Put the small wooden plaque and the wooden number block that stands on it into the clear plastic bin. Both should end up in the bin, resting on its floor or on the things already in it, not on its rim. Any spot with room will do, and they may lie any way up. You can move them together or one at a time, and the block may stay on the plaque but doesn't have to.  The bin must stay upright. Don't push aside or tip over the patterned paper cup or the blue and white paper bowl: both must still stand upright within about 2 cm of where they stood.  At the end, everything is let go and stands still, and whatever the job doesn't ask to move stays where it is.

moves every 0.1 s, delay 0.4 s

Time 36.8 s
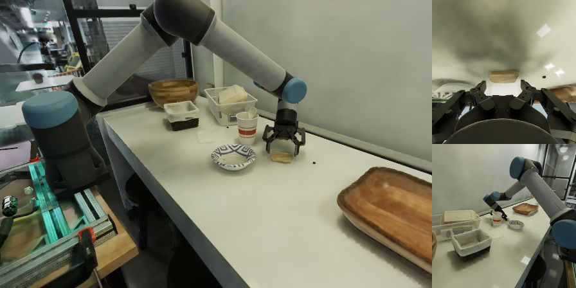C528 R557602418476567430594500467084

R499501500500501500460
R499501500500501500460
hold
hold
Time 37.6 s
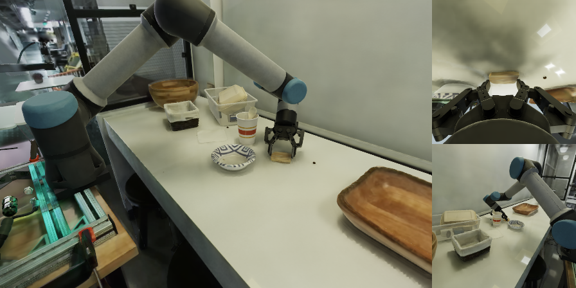C528 R557603418475567430594500466065

R499483500
R500478500
R501479500
R502482500
R502486500
R503489500
R503491500
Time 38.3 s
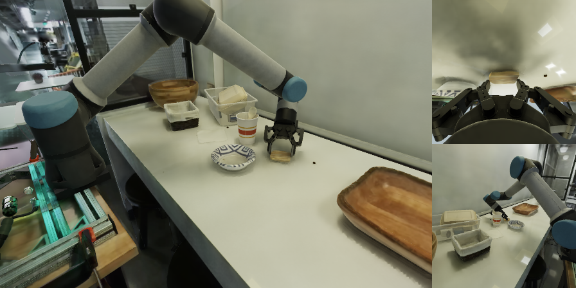C528 R556601418475567430594500466065

R503492500
R503493500
R502495500
R501497499
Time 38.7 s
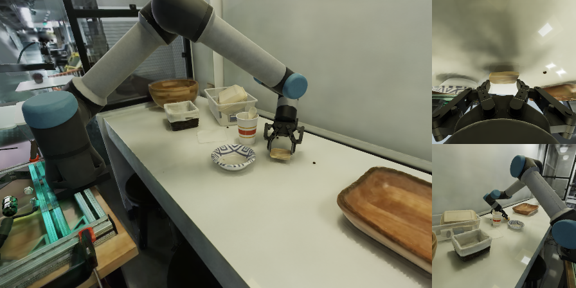C528 R556599418474567430594501466065

hold
hold
hold
R499502500
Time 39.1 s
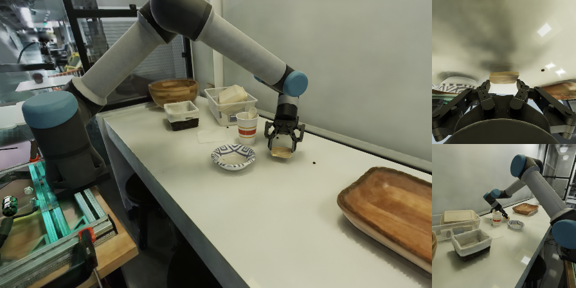C528 R557597418475567430594500466065

R499502500
R499502500
R499502500
R499502500
R499502500
R499502500
R501493504503499500490
R504470512510496500490
R507437524519492498490
R509404535527486496490
R509380542533481493490
R506400535527484494490
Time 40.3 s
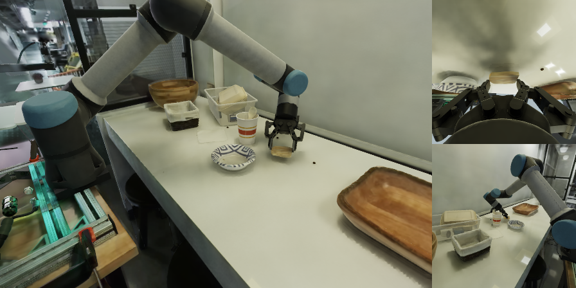C528 R557596418475567430594500466065

R503402533525483493490
R501421526519486493490
R500443519514490495490
R500463512509493496490
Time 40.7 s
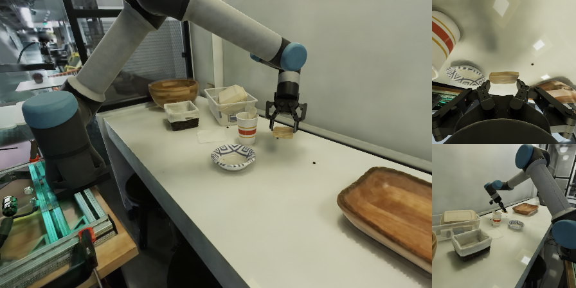C528 R559574426484582445597504478065

R500478507505496498490
R500488503503498499490
R500493501
R500495501
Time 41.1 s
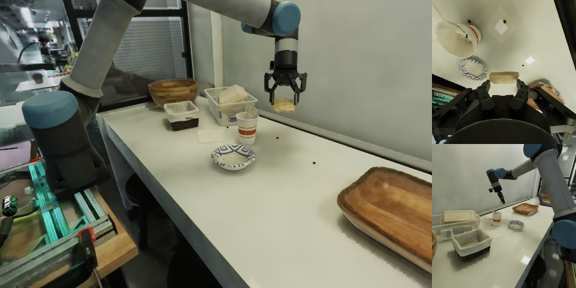C528 R559558432493590457599502489065

R500496500
R500497500
hold
hold
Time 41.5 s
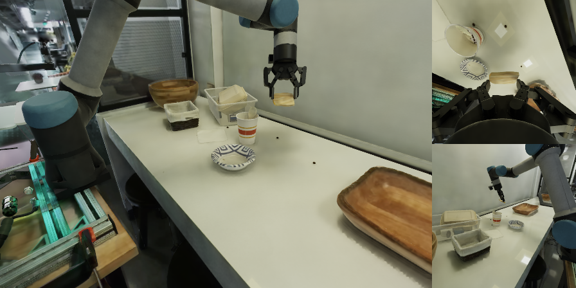C528 R559555433495591459600502491065

hold
hold
R502501511500500499490
R505500540503497498490
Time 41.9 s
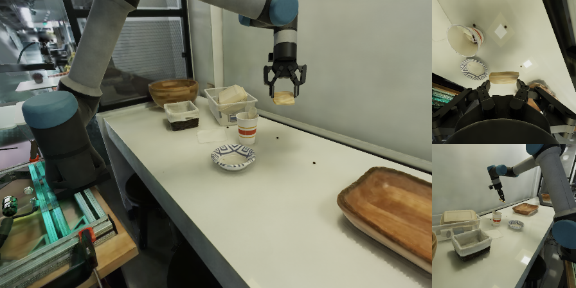C528 R559554433495591459600501491065

R506499585507494497490
R502499638512490497490
R500500624510491498490
R488500662514489498490
R487501625510491499490
R469500662514489499490
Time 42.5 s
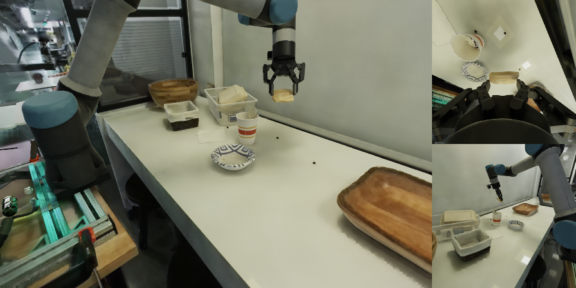C528 R560553444498593462600500494065

R472501626511491500490
R450501663514488501490
R457502626511491501490
R433501656514488502490
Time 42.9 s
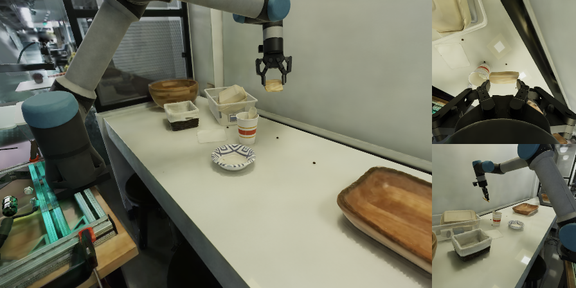C528 R558553475502596471600498501065

R444502619510491502490
R422501640512489503490
R437502605509492503490
R420501616510490504490
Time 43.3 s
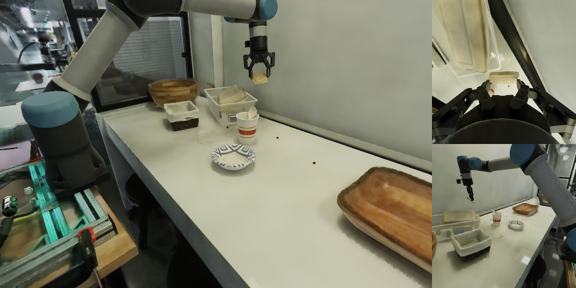C528 R549552509504598481600497509065

R438502586508493503490
R431502586508492504490
R440503571507494503490
R455504551505495503490
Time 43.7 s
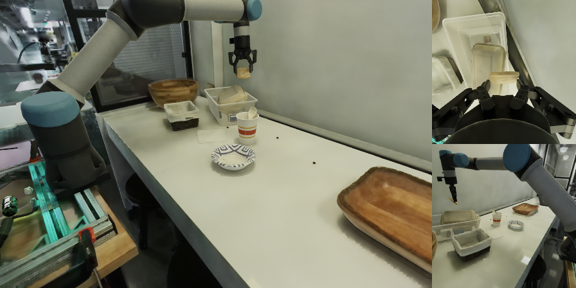C528 R531551542503600492598498518065

R470505533503497502490
R483505519
R491505510
R495505506
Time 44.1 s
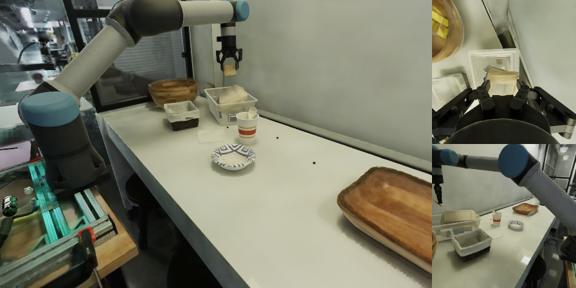C528 R516550561501600499597499524065

R497506504
R498505502
R499504501
R499503500
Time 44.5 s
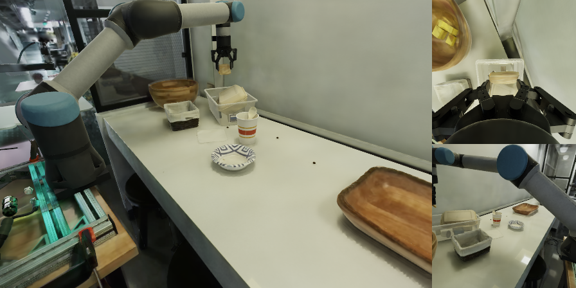C528 R513550565500600500597500525065

hold
hold
hold
hold
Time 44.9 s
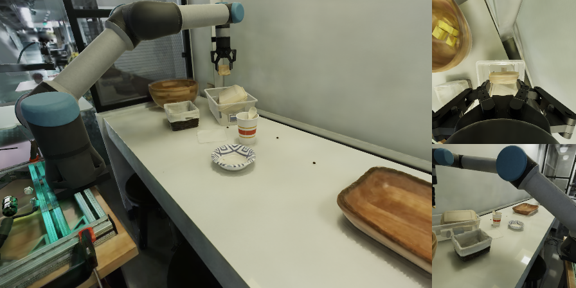C528 R512551566500600500597500525065

hold
R501498500
R501497500
R501497500
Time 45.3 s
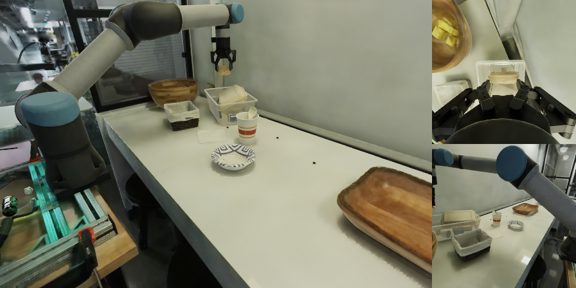C528 R512552566500600500597500525065

R501497500
R501498500
hold
hold
hold
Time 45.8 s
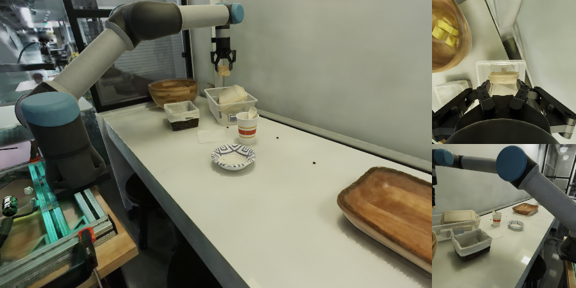C528 R512552566500600500597500525065

hold
hold
hold
R501515500
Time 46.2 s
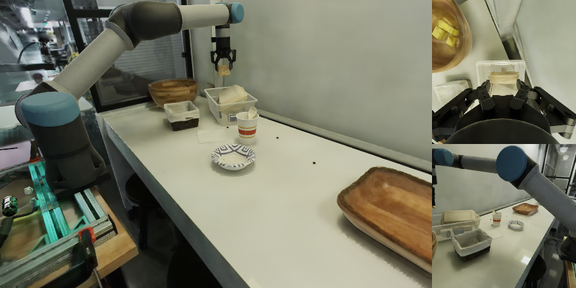C528 R512551566500600500597500525065

R501548501
R500579499
R498588498
R498573497
R497551497
R498531497
R498518498
R499510498
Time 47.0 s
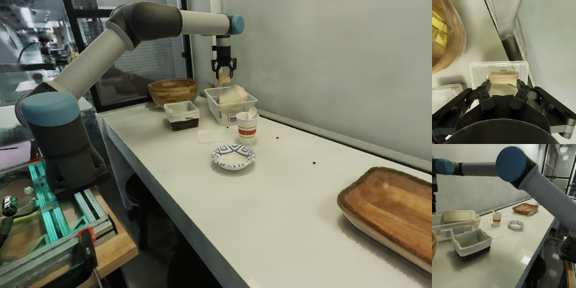C528 R512567566500600501597500525065

R499504499
hold
R500496500
R501495501
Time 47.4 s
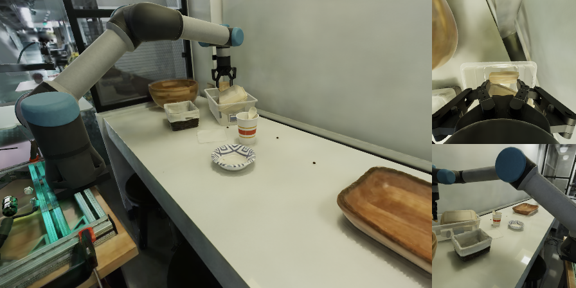C528 R512575565500600500597500525065

R501495501
R501495501
R501496501
R500498501
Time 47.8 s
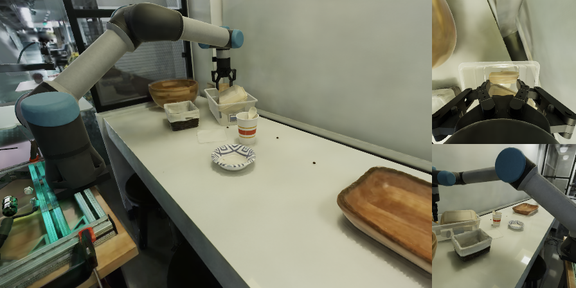C528 R511576565500600500597500525065

hold
hold
hold
hold
